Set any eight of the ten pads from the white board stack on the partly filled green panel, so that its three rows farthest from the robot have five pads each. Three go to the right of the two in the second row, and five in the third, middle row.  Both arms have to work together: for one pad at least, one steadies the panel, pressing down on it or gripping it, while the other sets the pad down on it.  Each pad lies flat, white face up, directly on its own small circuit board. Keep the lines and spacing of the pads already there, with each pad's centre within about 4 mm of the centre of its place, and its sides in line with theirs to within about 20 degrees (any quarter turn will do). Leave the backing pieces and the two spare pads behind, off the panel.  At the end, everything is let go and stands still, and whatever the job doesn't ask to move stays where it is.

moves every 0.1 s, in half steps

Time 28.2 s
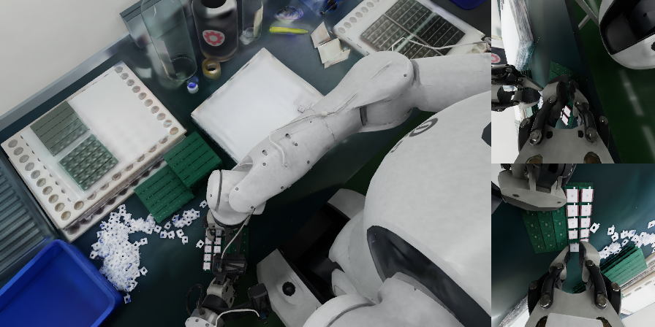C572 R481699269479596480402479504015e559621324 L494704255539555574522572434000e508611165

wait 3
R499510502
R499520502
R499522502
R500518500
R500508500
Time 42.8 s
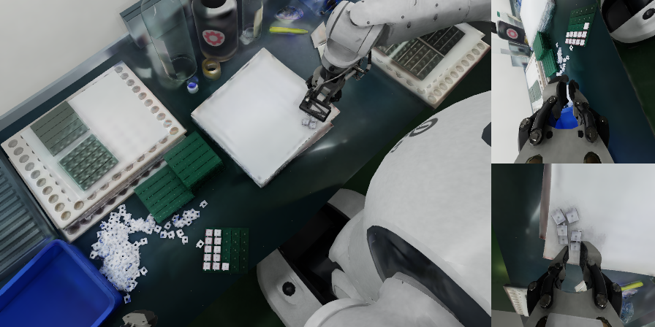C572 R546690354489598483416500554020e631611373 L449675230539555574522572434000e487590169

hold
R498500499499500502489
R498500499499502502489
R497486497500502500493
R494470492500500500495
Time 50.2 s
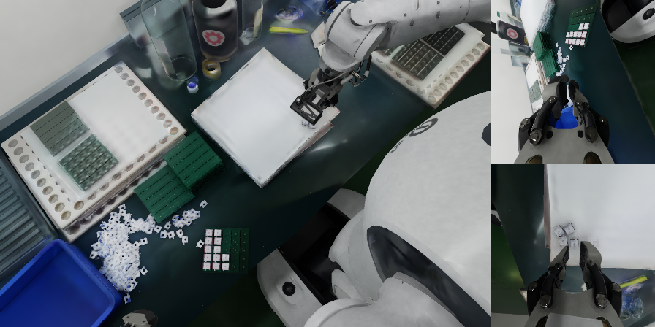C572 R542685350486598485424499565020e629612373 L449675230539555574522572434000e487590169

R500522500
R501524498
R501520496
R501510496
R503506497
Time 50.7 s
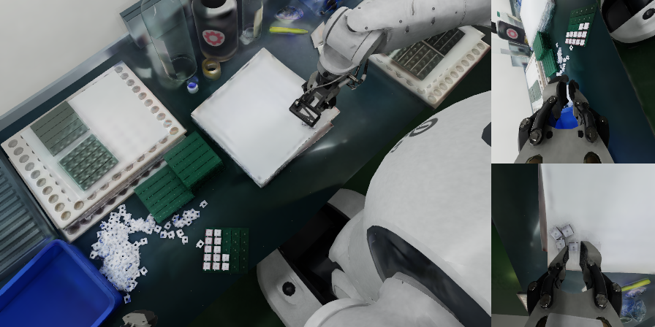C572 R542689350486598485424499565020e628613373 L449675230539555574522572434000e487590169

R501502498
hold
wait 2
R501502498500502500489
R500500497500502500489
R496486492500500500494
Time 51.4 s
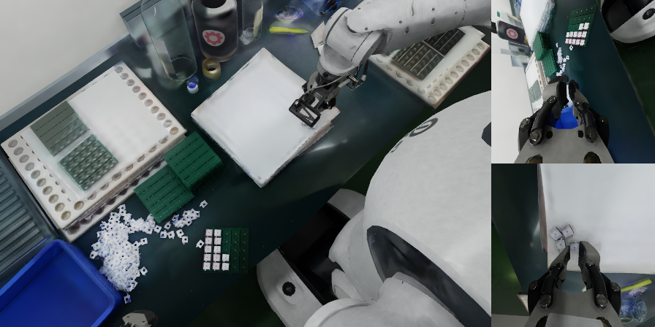C572 R542689350486598485424500566015e627613373 L449675230539555574522572434000e487590169

R495474488500500500494
R468468453500498503494
R447470423500496503490
R431480392501484506490
R424492384502478507504
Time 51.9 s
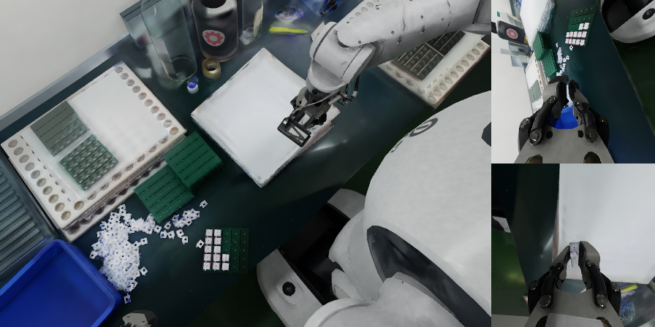C572 R531684333485598484421498561015e615615371 L449675230539555574522572434000e487590169

R425498377501474508500
R427500378502470510500e388508470
R427500378505468509490e385500463
R424498381507466511490
R424498381504466511504
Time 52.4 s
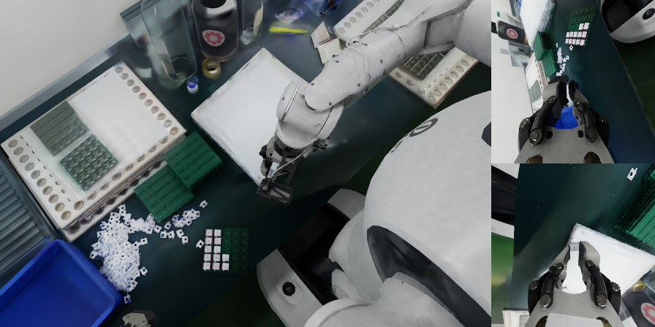C572 R512683302482597483407489536015e588618361 L449675230539555574522572434000e487590169

R425500380502464510500
R425502380504468508500
R425504380504470508500
R428516379504474508500
R430528383502478507500
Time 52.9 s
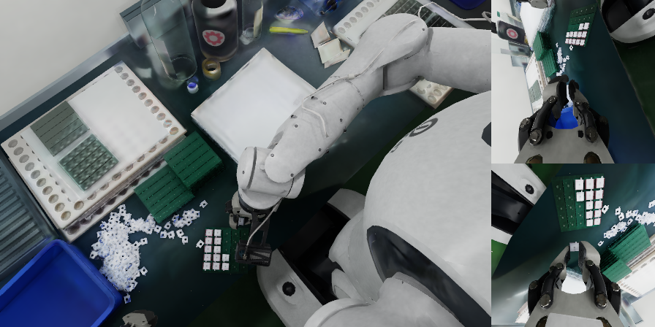C572 R493685272479596480402480509015e566619340 L449675230539555574522572434000e487590169

R445552403502486504500
R456572428502494501500
R479566462
R494548485
R498524499
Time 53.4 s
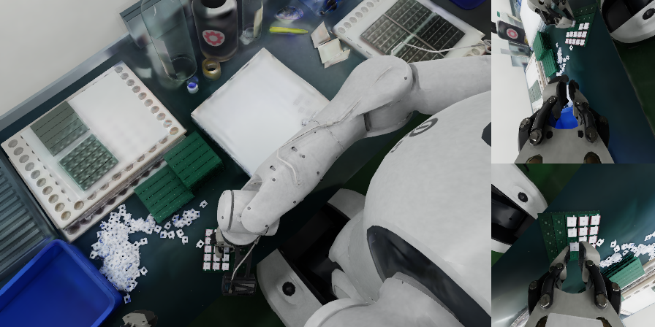C572 R486698259479596480402479503015e559621322 L449675230539555574522572434000e487590169

R500508500
hold
hold
R498510499
R498520499
R500522500
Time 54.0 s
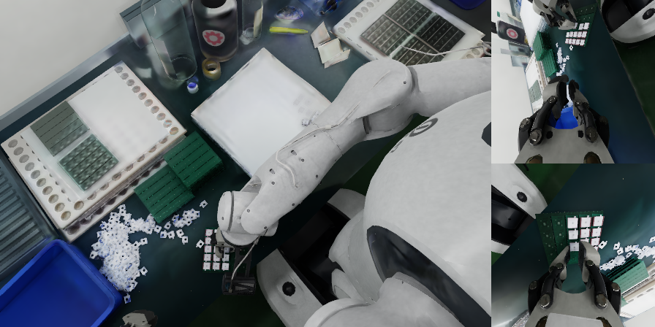C572 R486701259479596480402479503015e560622321 L449675230539555574522572434000e487590169

R500516500
R500508500
hold
hold
hold
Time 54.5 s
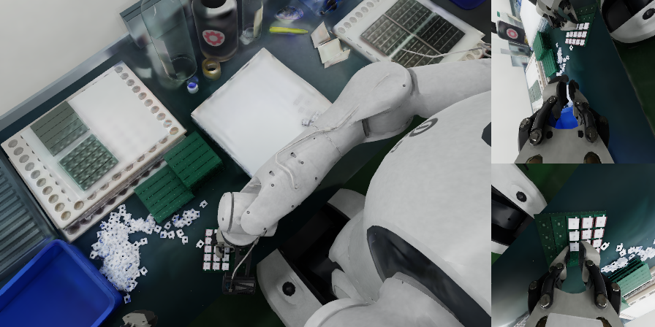C572 R486703259479596480402479504015e560623321 L449675230539555574522572434000e487590169

R500500500500500500514
R500500500500500500505
R500484500
R500468500
R510434519
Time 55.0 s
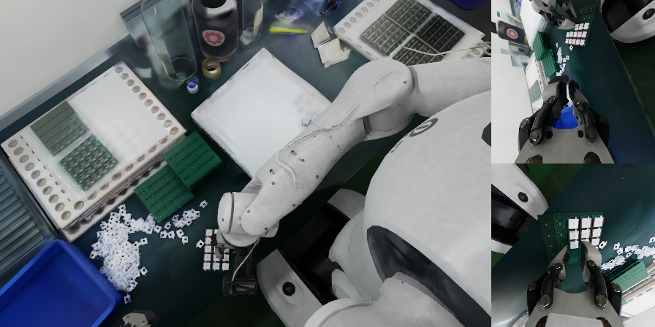C572 R487699259480596480402480503020e561622324 L449675230539555574522572434000e487590169

R524410540500504500500
R545418578498512499500e540500600
R564436599497516497500e562504613
R576466616495520493500
R577478617495522493500
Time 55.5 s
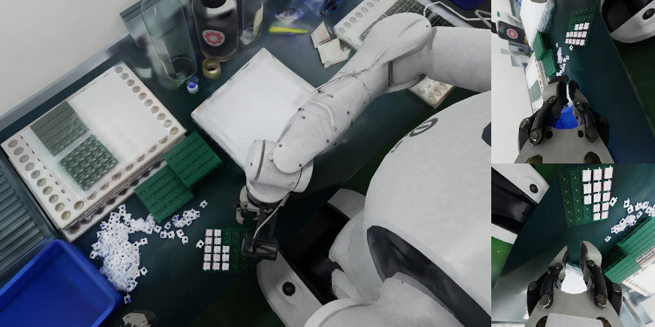C572 R502684281481596481403484517020e573621347 L449675230539555574522572434000e487590169

R579490621496526492500
R580494620498528490500
R580496623498528490500
R580496623498528490500e605466573
R580496623499528492500e609460563
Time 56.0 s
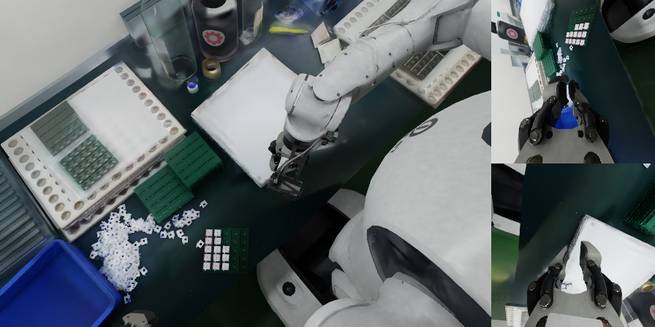C572 R522684311485597482409494540020e598618367 L449675230539555574522572434000e487590169

R582496624499526492500
R585498621498522493500
R580496623499520494500
R575498613500514497500
R567500604498510499500
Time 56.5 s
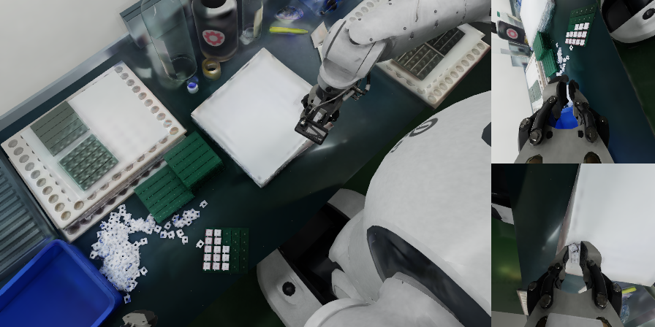C572 R543685340488598482416500554020e624610374 L449675230539555574522572434000e487590169

R547504572
R526510547
R509506520
R505502509
R500498503
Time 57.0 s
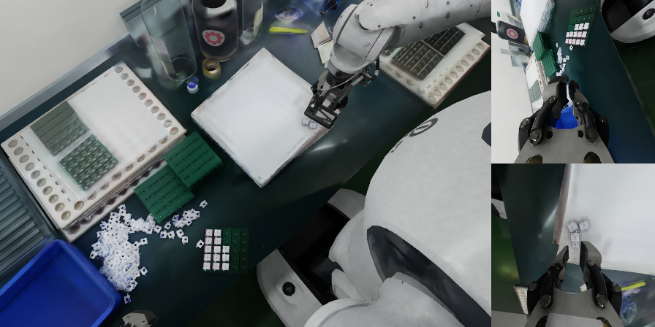C572 R548686348488598482417500556020e632608374 L449675230539555574522572434000e487590169

R500496503
R500496503
R500496503
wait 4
R500512503500498500500
R500522503500496500500
R502526501
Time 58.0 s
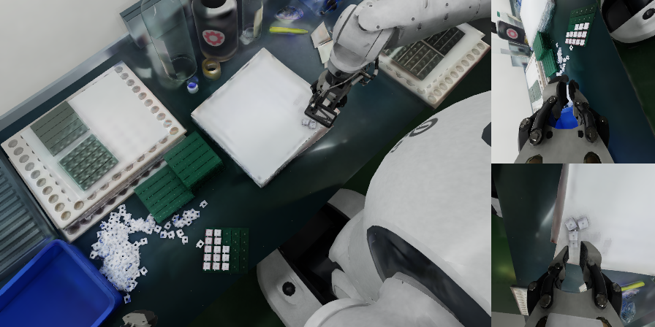C572 R548688349488598482416499554020e633609374 L449675230539555574522572434000e487590169

R503522497
R503514497
R503506497
R501504496
R500504497
R500504497
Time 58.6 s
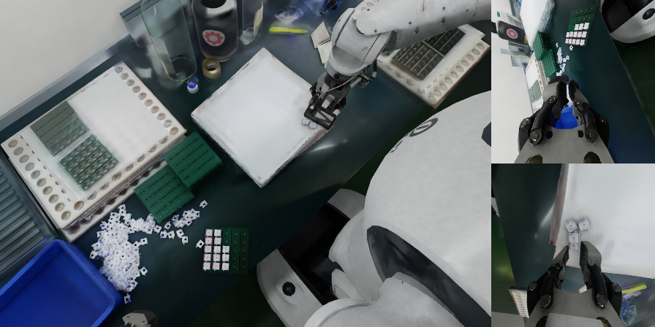C572 R548690349488598482416499554020e632609373 L449675230539555574522572434000e487590169

R501504498
R503502497
hold
hold
hold
R500500500500500500489
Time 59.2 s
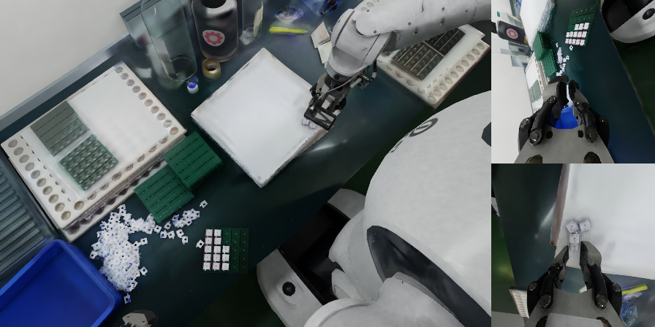C572 R548690348488598482416500554017e632610373 L449675230539555574522572434000e487590169

R500500500500500500489
R498486499500500500493
R495472496500500500495
R468466463502498501495
R444466433503496503495
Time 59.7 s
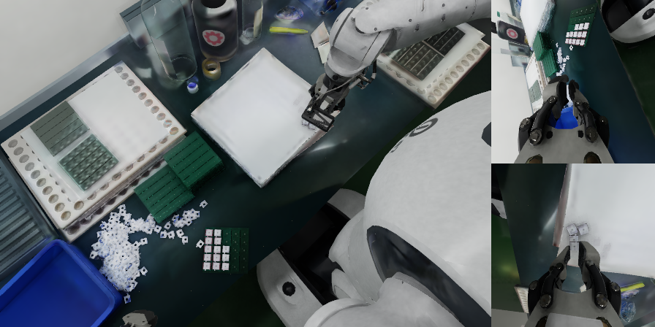C572 R545686344489598483416500555015e628609374 L449675230539555574522572434000e487590169

R423476398502486507504
R417490390502482507500
R414498383501478508500
R416500385502476510500
R418500386502474510500
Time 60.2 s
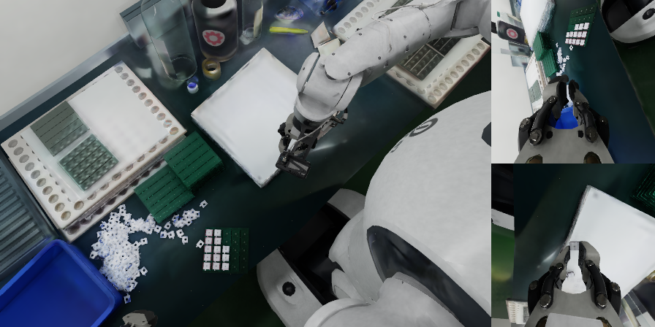C572 R524683316485597482408493539015e602615369 L449675230539555574522572434000e487590169

R416500385502472510500
R416500388502472510500
R416500385504472511500
R416500385504472511500
R416502385504474508500
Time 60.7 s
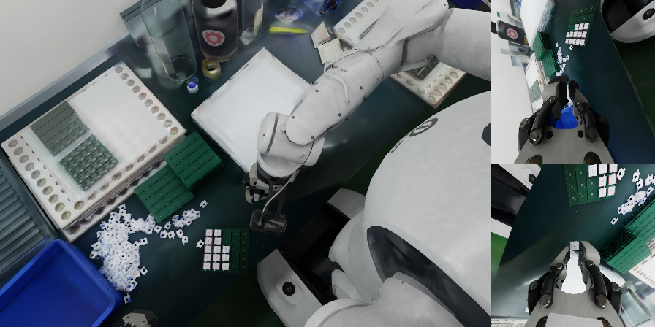C572 R502683287480596481403483515015e576619352 L449675230539555574522572434000e487590169

R418512389502480507500
R418522389502482507500
R439554417502488504500
R457578442
R483574476
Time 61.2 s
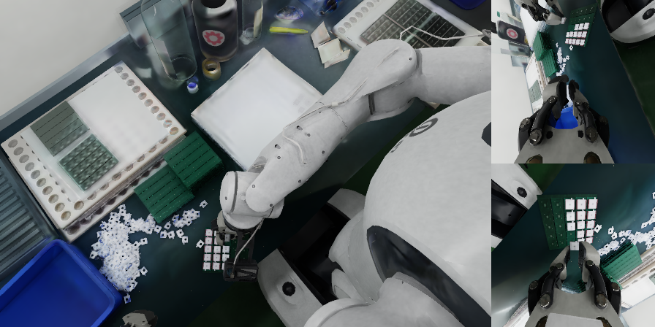C572 R486694266478595480403478504015e561621330 L449675230539555574522572434000e487590169

R496550489
R498524499
R500508500
hold
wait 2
R499510502
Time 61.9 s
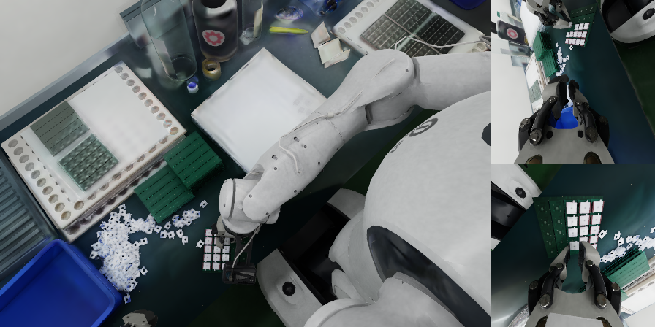C572 R486699265478595480402479504015e561622326 L449675230539555574522572434000e487590169

R499522502
R502522501
R503518500
R500508500
hold
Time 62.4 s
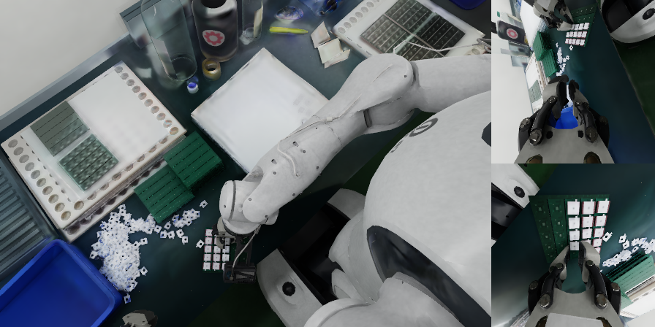C572 R486703265478596480402479504015e561623325 L449675230539555574522572434000e487590169

hold
hold
R500500500500498500514
R500500500500498500505
R500482503
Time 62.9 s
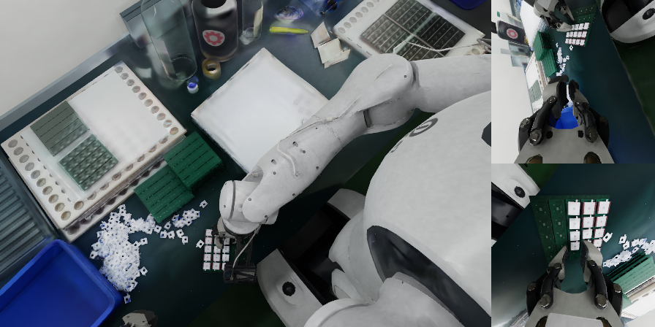C572 R486703265479596480402479503021e562623326 L449675230539555574522572434000e487590169

R500464503
R510426516498504499500
R522398533498506499500
R547412572500514497500
R570442601499520494500
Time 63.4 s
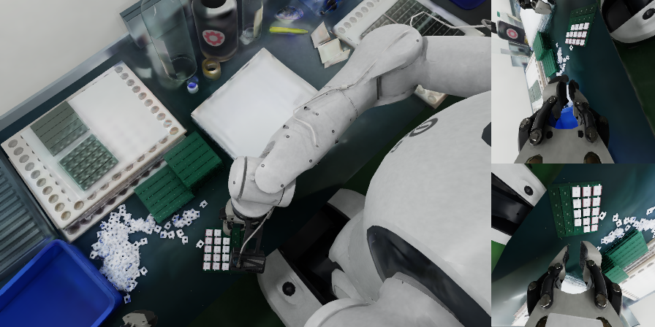C572 R494686275481596482402482511020e566619339 L449675230539555574522572434000e487590169

R585476621499526492500
R586488622498530490500
R590496623499532489500
R588496623499534489500
R589496622498532490500
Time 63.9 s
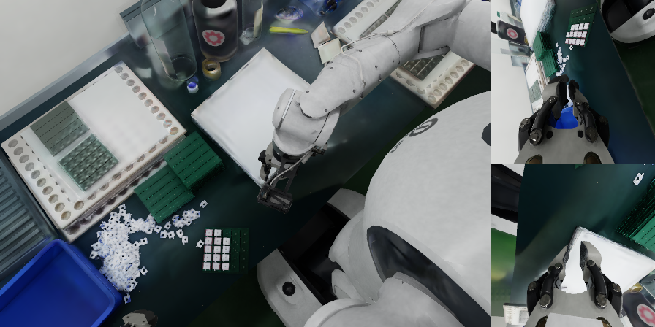C572 R517684306486598485408493538020e590618362 L449675230539555574522572434000e487590169

R589496625498532490500e609460569
R591496626500528490500e611452560
R589496627502524491500
R585500614499518494500
R580502607500512497500
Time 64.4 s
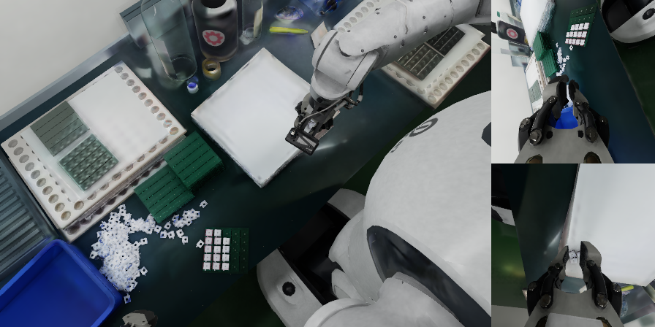C572 R539684336491599487417500556020e617610374 L449675230539555574522572434000e487590169

R554504576501506498500
R532508549
R513504519
R505502509
hold
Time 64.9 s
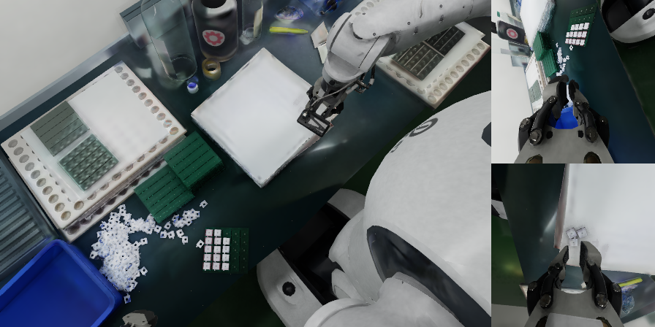C572 R545685344491599488418500558020e626608375 L449675230539555574522572434000e487590169

hold
R501504498499494502500
R501506496499488502500
R503510497500490500500
R503512497500492500500
R501514496
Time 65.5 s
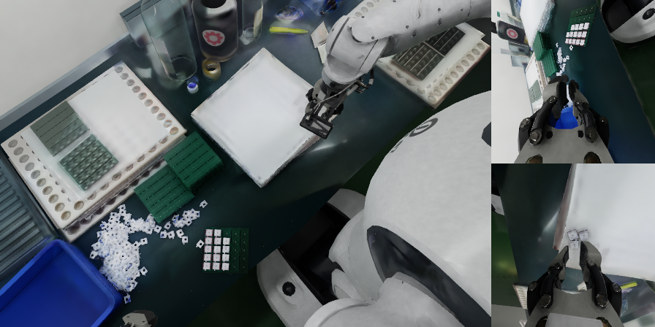C572 R545687344491599487414499552020e626608375 L449675230539555574522572434000e487590169

R500514497
R500512497
R501510498
R501506498
hold
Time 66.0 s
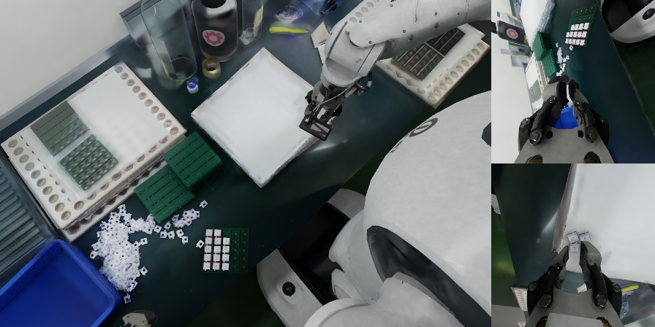C572 R545689344491599487414499552020e626609374 L449675230539555574522572434000e487590169

hold
hold
R500502500498500499489
R500500500498500499489
R497484497500500500494
R495468493500500500495
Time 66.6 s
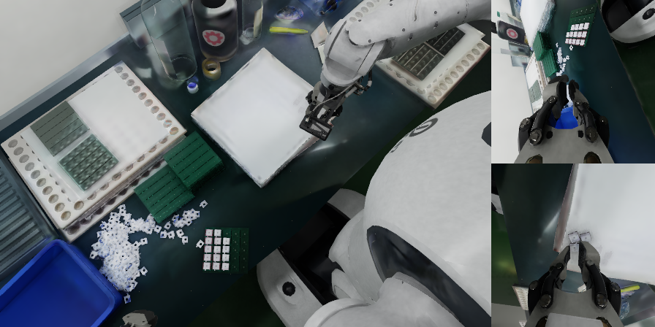C572 R546688343492599486414501552015e624609374 L449675230539555574522572434000e487590169

R460466457502498501494
R430472422502494504490
R409482390501484506504
R405492386501480506500
R403496379501476506500
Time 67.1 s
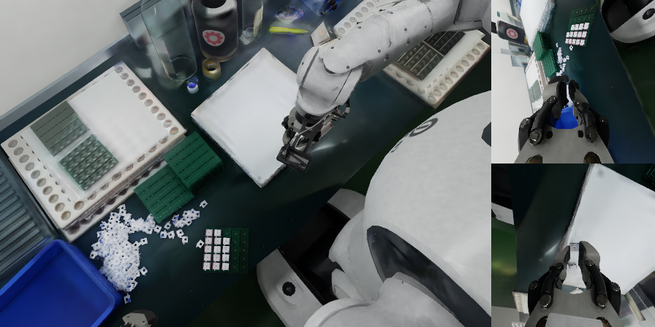C572 R527683321490599486409497542015e601612370 L449675230539555574522572434000e487590169

R407500380502474507490e368502449
R407500380502472507490e373496437
R406498384504470508504
R404498383504470508500
R406500382502472507500
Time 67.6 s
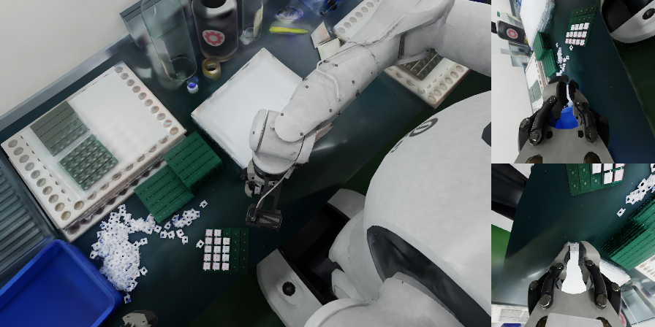C572 R503683290487598486402489517015e572613352 L449675230539555574522572434000e487590169

R410506385501476506500
R414510391501480506500
R438548421502486504500
R461584447502492501500
R485584480
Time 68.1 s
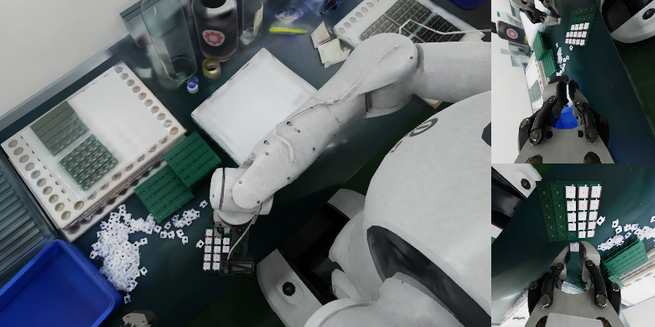C572 R486694270485598484401485503015e558616328 L449675230539555574522572434000e487590169

R499558492
R501528498
R502510501
hold
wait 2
R500510500
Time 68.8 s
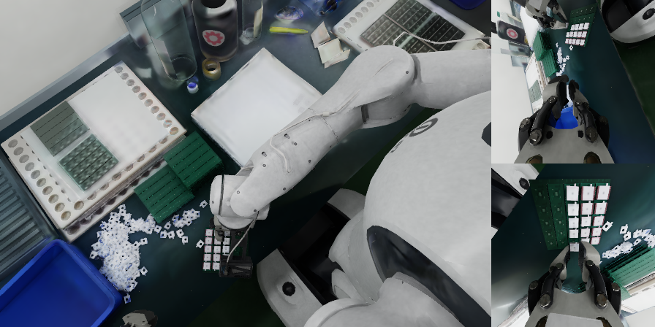C572 R486699269485598485401486503015e558618325 L449675230539555574522572434000e487590169

R498520499
R501522498
R503516500
R503508500
R500504500
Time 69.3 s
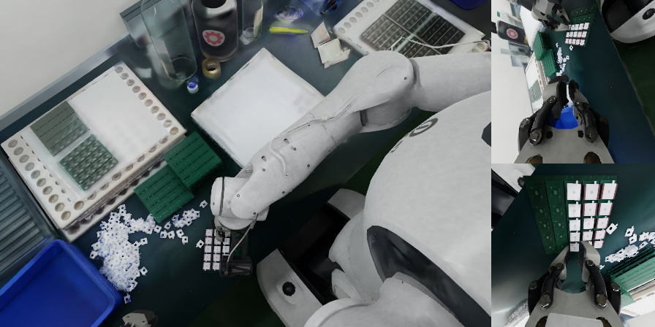C572 R486703269485598485401486503015e558619323 L449675230539555574522572434000e487590169

hold
hold
hold
hold
R501500498500500500514
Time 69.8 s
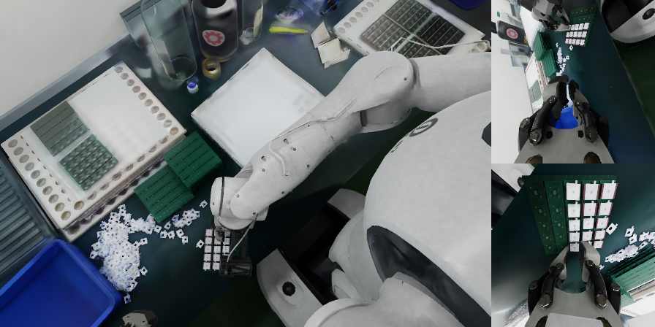C572 R486703269485598485401486504016e558619323 L449675230539555574522572434000e487590169

R500500500500500500505
R500488500
R500476500
R497446500
R497424503
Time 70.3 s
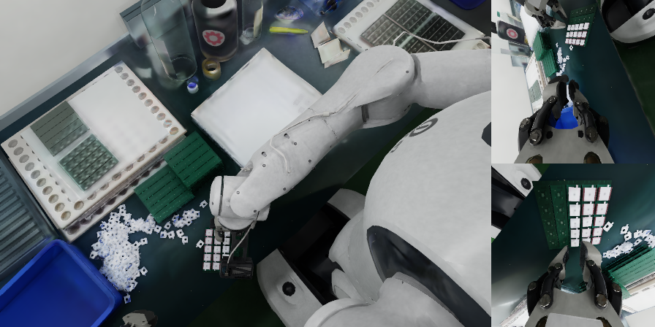C572 R487697269486598485401487503020e558617325 L449675230539555574522572434000e487590169

R493410505
R492410509
R492436516
R492460519
R496484515
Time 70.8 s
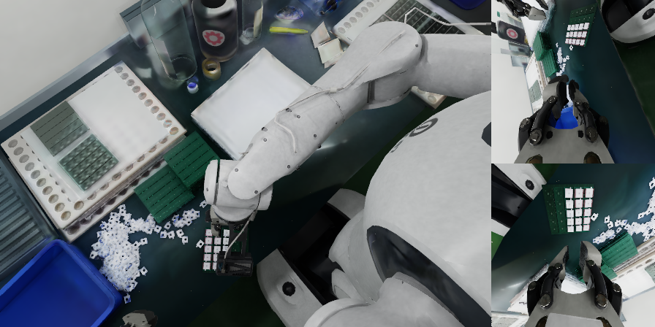C572 R486682271486598485401486503020e557611331 L449675230539555574522572434000e487590169

R495492506
hold
hold
hold
hold
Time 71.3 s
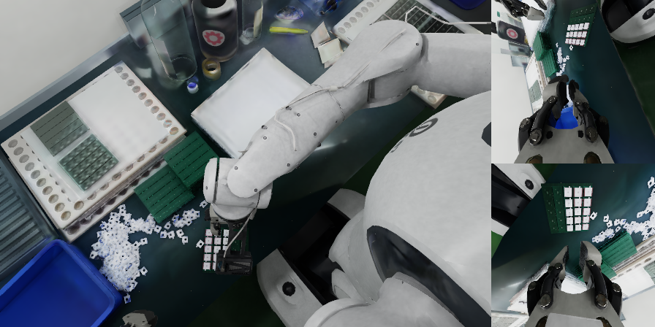C572 R486681271486598485401486503020e557611331 L449675230539555574522572434000e487590169

hold
hold
hold
hold
hold
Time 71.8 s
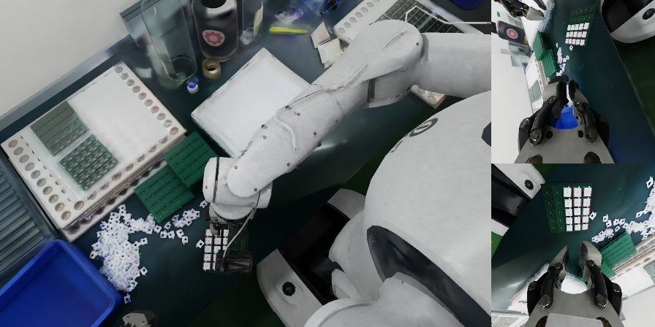C572 R486681271485598485401486503020e557611331 L449675230539555574522572434000e487590169

hold
hold
hold
hold
hold
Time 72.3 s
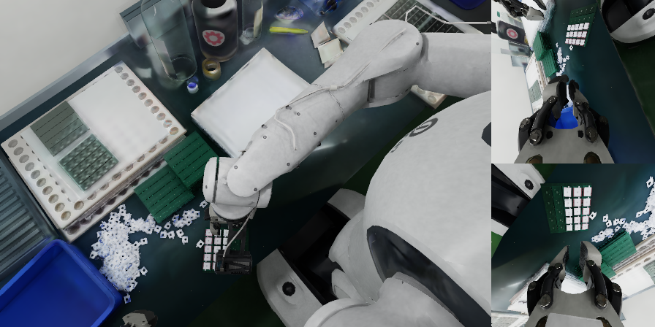C572 R486681272485598485401486503020e557611331 L449675230539555574522572434000e487590169

done
